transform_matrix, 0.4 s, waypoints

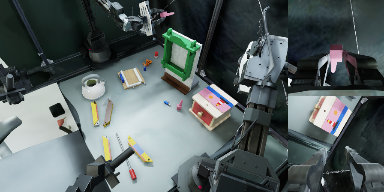R 188 -325 359, 37 26 -89, 72 52 46, 30. L 273 194 338, 99 12 -11, 3 52 85, 21. Camera -311 -529 794, 35 55 -76, 84 -55 -1
right matrix: -0.579 0.724 0.374 0.188 0.815 0.517 0.262 -0.325 -0.004 0.457 -0.890 0.359; gripper: 0.030
left matrix: -0.158 0.033 0.987 0.273 0.844 0.523 0.118 0.194 -0.513 0.851 -0.111 0.338; gripper: 0.021

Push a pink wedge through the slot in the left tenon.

right matrix: -0.580 0.724 0.374 0.188 0.815 0.517 0.262 -0.325 -0.004 0.457 -0.890 0.359
left matrix: 0.025 0.033 0.999 0.228 0.993 0.117 -0.029 0.164 -0.118 0.993 -0.030 0.333; gripper: 0.000
